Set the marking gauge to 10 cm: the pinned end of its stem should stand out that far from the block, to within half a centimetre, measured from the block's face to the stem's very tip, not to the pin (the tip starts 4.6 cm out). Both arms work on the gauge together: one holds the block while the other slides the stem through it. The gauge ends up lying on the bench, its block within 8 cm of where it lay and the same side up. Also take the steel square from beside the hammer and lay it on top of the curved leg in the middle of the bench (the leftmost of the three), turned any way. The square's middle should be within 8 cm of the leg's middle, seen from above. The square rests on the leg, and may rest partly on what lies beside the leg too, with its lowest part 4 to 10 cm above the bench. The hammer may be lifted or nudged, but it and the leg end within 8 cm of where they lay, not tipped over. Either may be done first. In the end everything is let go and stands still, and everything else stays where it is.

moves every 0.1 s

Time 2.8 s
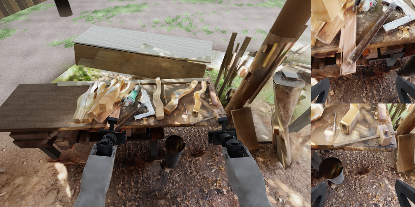C548 R586683363507561579599487501089e580652212 L444685364495564576599515495089e449652214 E500549

B504499499
B509497500
R502500499 B514496500
B517495500
B519494500
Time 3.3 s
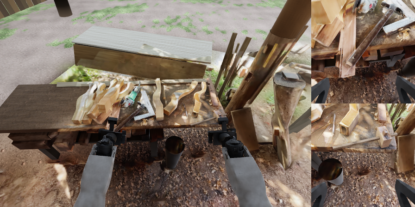C549 R587684360507561579599487501089e581654208 L445686360494564577599515495089e451654210 E500549

B519493500
B519493500
B519493500
B519493500
B519493500
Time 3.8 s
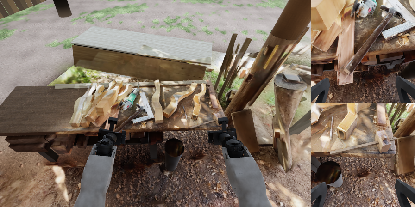C549 R585682365509561579599487500089e577651214 L443684368496564577599515493089e447651218 E500549

B519493500
B519493500
B519493500
B519493500
B519493500
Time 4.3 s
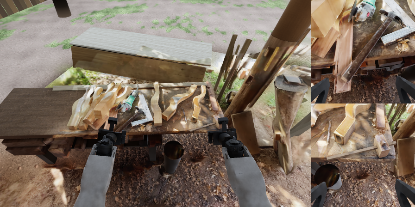C548 R588679364507561579599487501089e581649212 L445681365495564577599515495089e451648214 E500549

B519494500
B519494500
B519494500
B519493500
B519493500
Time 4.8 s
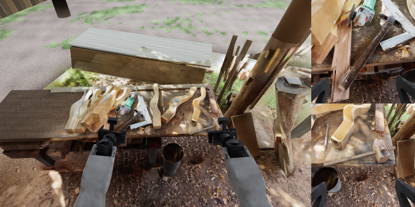C548 R586682364508561579599487500089e578652213 L444684367495564577599515494089e447652217 E500549

B519493500
B519493500
B519493500
B519493500
B519493500
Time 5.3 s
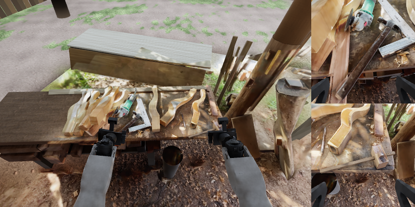C549 R587689357508561579599487500089e579658206 L444690359495564577599515494089e449658209 E500549

B519493500
B519493500
B519493500
B519493500
B518493500
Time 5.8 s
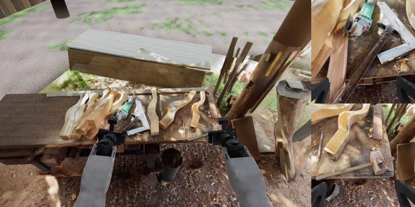C549 R587682361508561579599487500089e579652210 L445684363495564577599515494089e449652213 E500549

B518493500
B518494500
B519494500
B519494500
B519493500
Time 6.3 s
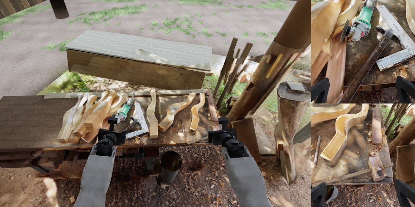C549 R584687363507561579599487502089e579656211 L442688362494564576599515496089e449656212 E500549

B519493500
B519493500
B519493500
B519493500
B519493500
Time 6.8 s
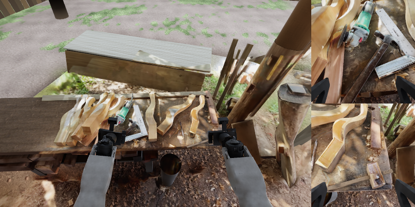C548 R583686367507561579599487502089e578655215 L441687367494564576599515495089e447655217 E500549

B519493500
B519493500
B519493500
B514495500
B510496500
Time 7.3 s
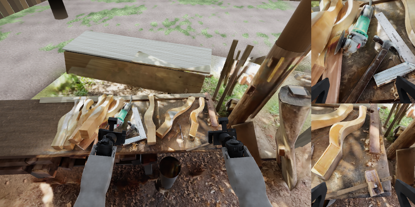C548 R584685366508561579599487501089e578654214 L442686367495564577599515495089e447654217 E500549

B505497500
hold
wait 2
L501501501499502500500
L503502501498503501500
L503504502496507502493
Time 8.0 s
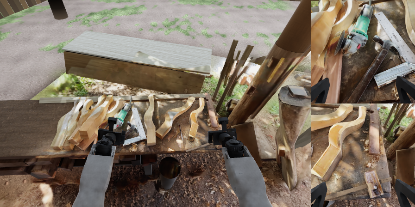C548 R584685366508561579599487501089e577654214 L442687367496565576599515492088e444653218 E500549

L506505504495510502493
L505507505494513504493
L505508506493514505500
L502508507492515506494
L504507508492515505500
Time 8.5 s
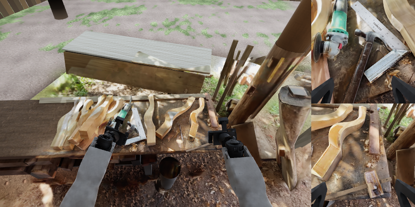C548 R584685366508561579599487501089e577654214 L449692369511575565592517465076e430650225 E500549

L503506509492515505494
L502506510492515505500
L502506509492515505494
L502506510493515505500
L503506510493515505494
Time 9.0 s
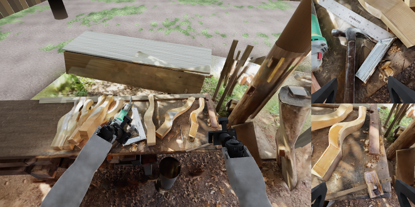C548 R584685366508561579599487501089e577654214 L455698371522585548577515438067e417643240 E500549

L503505511493515505500
L503504512493515505495
L503503512493514505500
L504503513493514504494
L505504512493515504500
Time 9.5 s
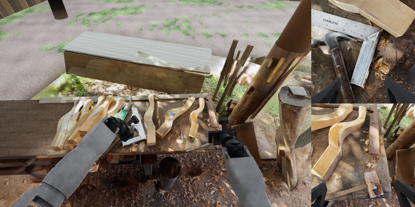C548 R584685366508561579599487501089e577654214 L460703373527593527555508417058e412634256 E500549

L501500510497509503500
L501498511498507502500
L504504505496508502500
L504505505495509503500
L503499507498505501500
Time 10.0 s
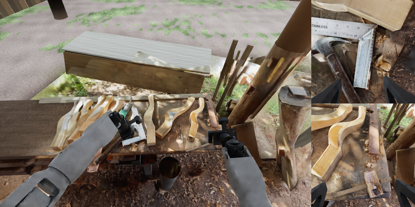C548 R584685366508561579599487501089e577654214 L461705375525595516541504409057e413630266 E500549

L504498507498505501500
L505503503497507501500
L504504504497507502500
L505501505497505501500
L505500505498504501500
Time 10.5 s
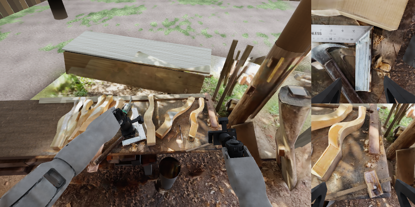C548 R584685366508561579599487501089e577654214 L463707377525596509532500405057e416627271 E500549

L503499504
L501499501
hold
hold
L501504499
L501509499
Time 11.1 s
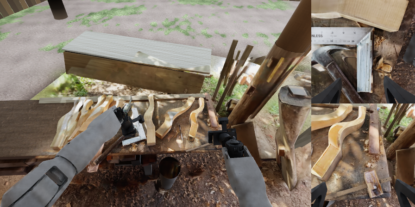C548 R584685366508561579599487501089e577654214 L464707377525597508531500405057e417627273 E500549

L501518499
L503524498
L503532497499501500500
L504537495
L504535496
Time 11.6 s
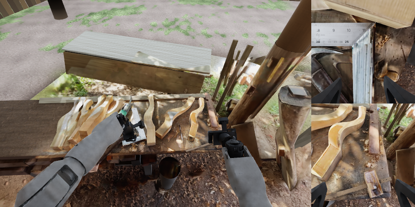C548 R584685366508561579599487501089e577654214 L464721377525597507530499405057e424630274 E500549

L505529498
L504522499
L503516499
L502509501
L501505502
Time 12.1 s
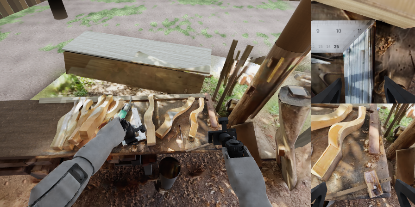C548 R584685366508561579599487501089e577654214 L465729376525597506530498405057e430631276 E500549

L500504502
L500503500
L500502500
L499502500
L499503500501500501469
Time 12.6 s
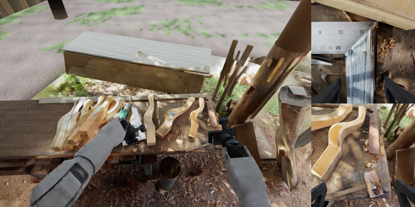C548 R584685366508561579599487501089e577654214 L465730376526596506530498405050e431631276 E500549

L499503500501500501469
L499502500501500501482
L499502498500500500488
L499502498500500500488
L499502498499500500488
L500499498
L500496498
L500488498
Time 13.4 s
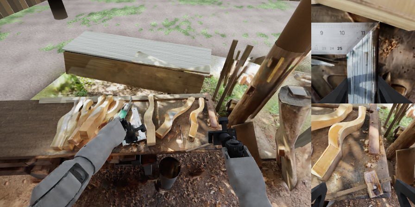C548 R584685366508561579599487501089e577654214 L465730376525597507530499405038e430631276 E500549

L501481499
L501468503
L499459506
L499456510
L499458510
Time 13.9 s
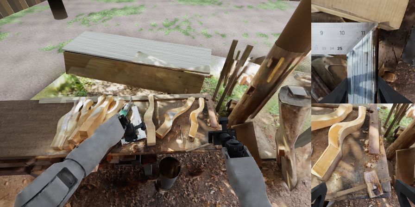C548 R584685366508561579599487501089e577654214 L466718374524597505529498404038e422630272 E500549

L500469506
L501475506
L501484506
L502488506
L501490506
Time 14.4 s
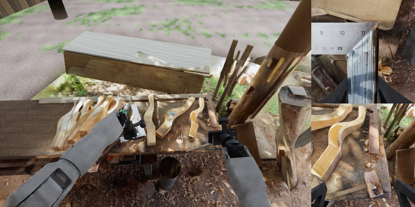C548 R584685366508561579599487501089e577654214 L465713374524597505529498404038e419629272 E500549

L502490506
L502491506
L502491506
L501492506
L501494504
L500497502
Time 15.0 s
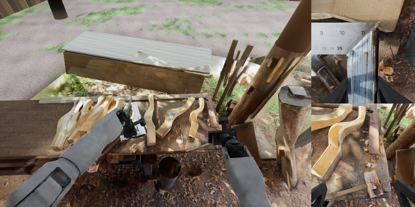C548 R584685366508561579599487501089e578654214 L466711375524597506529499404038e419628272 E500549

L500500500
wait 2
R501503499500499500494 L505501502501499500490
R503506499499498500494 L510501505502497500490
R508511498499497500490 L521502510504494500490
R512515497499496500493 L533504513505493500490
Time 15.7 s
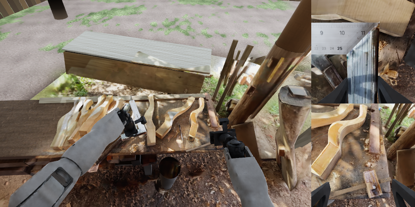C548 R585687366505561579599487504078e580654214 L468710379522597512536503407038e421629273 E500549

R514518495498495499490 L543505512505493500490
R515520494498495499493 L544505512505492500490
R513518495498496499500 L537504511505493500490
R513520495498495500493 L534504511505493500490
R513520495498494500493 L533504511505493500490
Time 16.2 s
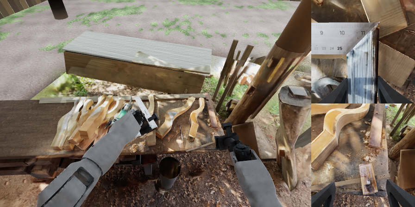C548 R592695364498564577598487513064e589652214 L485712386520595524548511413038e436634274 E500549

R512516496498496499500 L523503507503495500490
R511514496498496499493 L517503503501498500490
R507515496499495500493 L512502503501498500490
R507516496499495500500 L508501505502498500490
R507510498 L505500503
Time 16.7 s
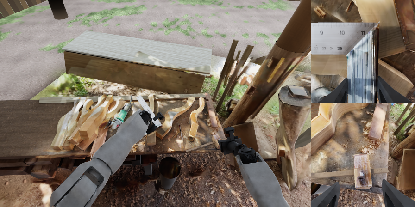C548 R597703362494566575597486520055e595651214 L492712388519594527553513416038e443635275 E500549

R507507499499498500500 L503501501
R503507499 Le506503497
R504508498499498500500 Le506503496
R504507498499497500500 L504501499
R503505499 L506501497
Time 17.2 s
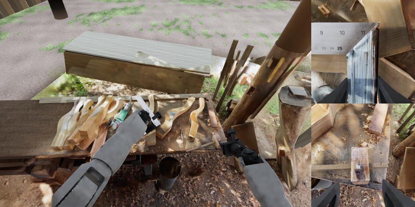C548 R599707360491567573596487524055e598650214 L491712388519594527553514417038e444635274 E500549

R504505500500498500500 L502500499
R503505500
R502503501
L499499501
R498499502
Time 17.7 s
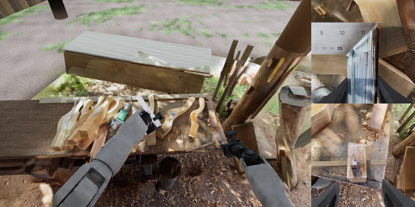C548 R601708360490567573596487525055e600649214 L492713388519594527553514416038e444636274 E500549

R498499502
R498499501
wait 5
R500504502 L502501501
R499508503 L503502502
R498515505499499500500 L504506503
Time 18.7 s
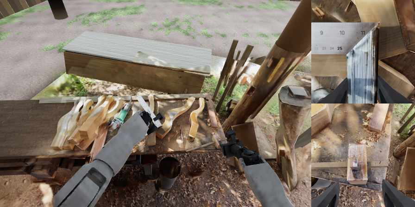C548 R600711361490567573596487525055e599649216 L493714388519594527552513416038e445636274 E500549

R497519507 L503507505
R496523510 L503507505
R497524513 L503507504
R494520512 L501505503
R495514511500500501500 L500504502
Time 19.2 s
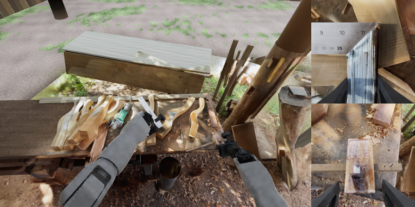C548 R599721365488568573596488527055e597650223 L494717389519594527552514416038e449635275 E500549

R498507508 L498502502
R499504506 L498501502
R499502503 L498500501500500501515
R498502501 L498500501500500501515
R498501500 L498501500500499501512
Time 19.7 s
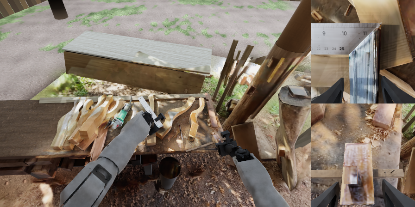C548 R599723368488568573596488526055e596650226 L494717390519594528552515416051e449635276 E500549

R497501500 L498502499
R498500500 L499503497
L499502498
hold
hold
hold
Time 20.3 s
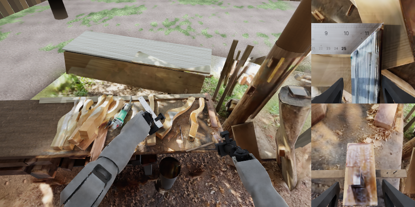C548 R599723368488568573596488527055e596650226 L494717390518594528552515416052e449635276 E500549

R500500500500500500464 L500495500
R500500500500500500464 L500490500
R500500500500500500479 L503481500500501499500
R500500500500500500485 L504477498
R500500500500500500485 L510479493500502497500e496506491
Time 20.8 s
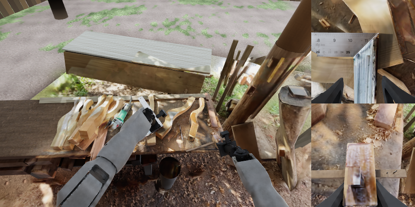C548 R599723368488568573596488527035e596650226 L496708390520594528552514416052e447635275 E500549

R500500500500500500485 L520484488500504495500e501508488
R500500500500500501490 L530498480499505494495
R501500500500500502490 L538504478499506493495
R501500500499500503490 L538506480499505492500
R501500500498500505490 L536506481499505492500
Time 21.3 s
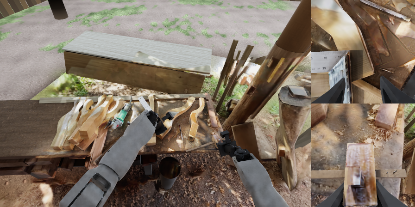C548 R598723368486568572596490527035e596650226 L509707383531591526547509412047e449639270 E500549

R502500500498500506490 L535507481499506493500
R504499501498501506490 L535507482499506493500
R503499500499501504490 L524505487499504495500
R503500500 L525504487499503495500
R503499500499500502490 L529506485499504494500
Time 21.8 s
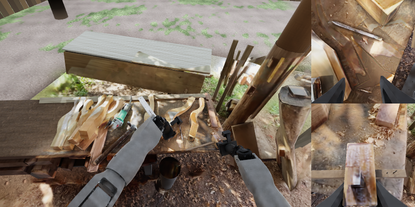C548 R598723368482568571596497527035e596650227 L524709376543588523541504409047e454641267 E500549

R503500500499500503490 L534508481499505493500
R502499500 L524506486499504495500
L525506486499504495493
L528506485500504494493
L532506483499505493500
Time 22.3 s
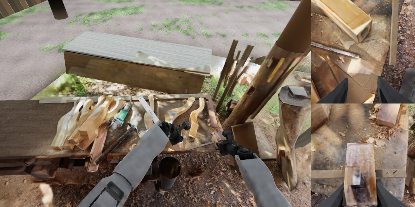C548 R598723368481568571596499527035e596650228 L537712369553583518533499406040e459642265 E500549

L525505486499504494500
L520504490500503496500
L518504490500502496500
L516504490499502497500
L514504490499502497500
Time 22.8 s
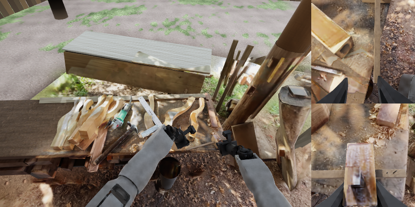C548 R598723368480568571596500527035e596650228 L546714364559579515529496404040e464643263 E500549

L512503494500502497500
L509502496
L507502496499501499500
L507501496
L508501496500501498500
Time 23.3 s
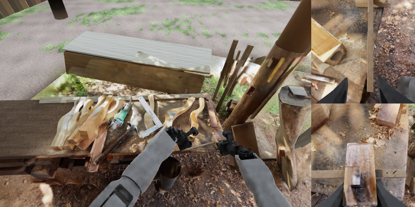C548 R598723368480568571596500527035e596650228 L550715363561578514527495404040e466643263 E500549

L508501495
L506502496500501498500
L503502497
L501501498
L500501499
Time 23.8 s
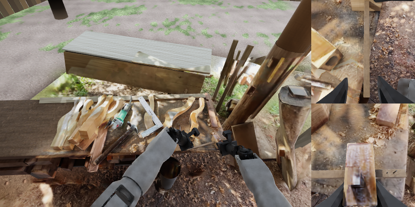C548 R598723368480568571596500527035e596650228 L552715362563577513526495404040e467643263 E500549

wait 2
L501503499500501500494
L501506498500501501494
L503510498499500501493
L506512497
L507516498
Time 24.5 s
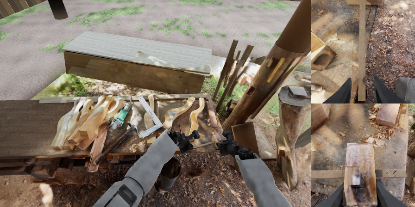C548 R598723368480568571596500527035e596650228 L553720359563577511526493404030e469643263 E500549

L506517499500501500500
L505515499
L504512500
L503507502e501496508
L501504502e498496507
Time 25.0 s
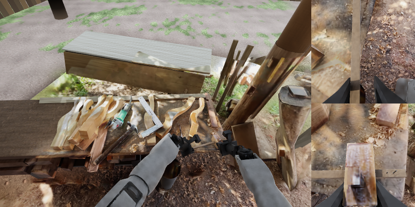C548 R599723368480568571596500527035e596650228 L556728358563577510525493403030e473641265 E500549

L498500504
L499498503
L499499502500501500470
L499499502500501500470
L501499499500501500485
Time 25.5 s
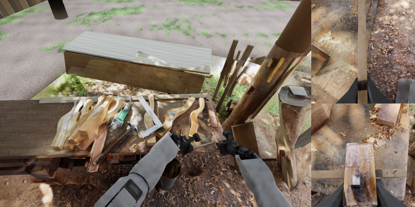C548 R598723368479568571596501527035e596650228 L555727360563577511525494403011e473640266 E500549

L501500499500500500490
L500500499500500500490
L500500499500500500490
L502500500
L505500501
L509500502
L512500503
L518499504
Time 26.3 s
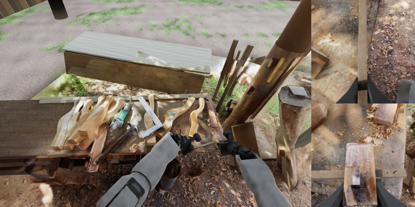C548 R600723368481568571597500526035e597650228 L557728360563577511525494403011e475639268 E500549

R497500500 L522499505
R497500500 L517498503
R495500500 L517496503e509492509
R494501500 L515497504e509491510
R495501500 L515496505
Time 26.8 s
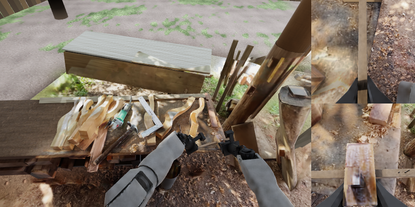C548 R602723368483568571597498525035e597649228 L563728362562577510524493403011e481635272 E500549

R495500500 L512496504
R495500500 L512496502
R495500499 L511497502
R495500500 L513497502
R496500500 L513497502
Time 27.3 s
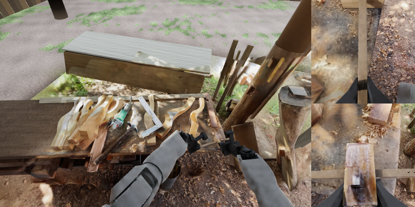C548 R602723368483568571597498525035e597649228 L567728363562578510524493403011e485633274 E500549

R496500499 L511497502
R496500499 L511497502e505493507
R496500500 L509497501e502495505
R497500500 L504497502
R498500499 L503498500
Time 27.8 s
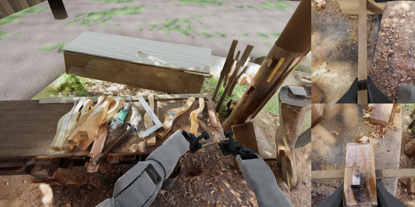C548 R601723368482568571597499526035e597649228 L569728363562578511524494403011e487631276 E500549

L504499500
L504499500
L504498500
L504497500
L503498500
L502499500
L502499500
L502499500
L502498500
hold
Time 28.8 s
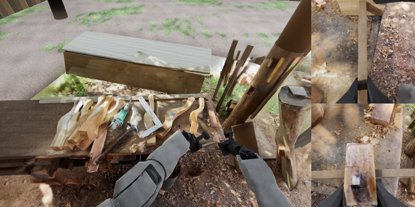C548 R601723368482568571597499526035e597649228 L569728363562578511525493403011e487630276 E500549

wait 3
L501499501
L502499501
L503499501
L504500500
L504500500
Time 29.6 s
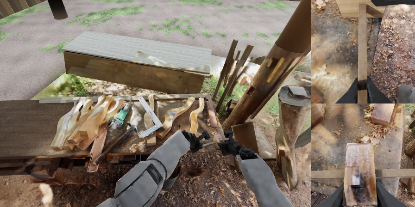C548 R601723368482568571597499526035e597649228 L570728363562577511525493403011e488630277 E500549

L504500501
L502500500
Le498499502
hold
L499499502
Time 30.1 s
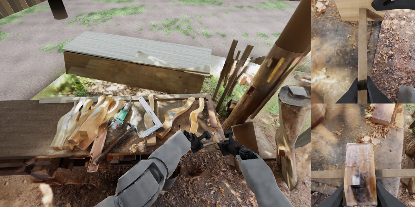C548 R600723368481568571597500526035e597649228 L571728364563577511525494403011e489629277 E500549

hold
L499502499
hold
R501501501500500500522 L499501500500500500522
R501501500500500500522 L499501500500500500522
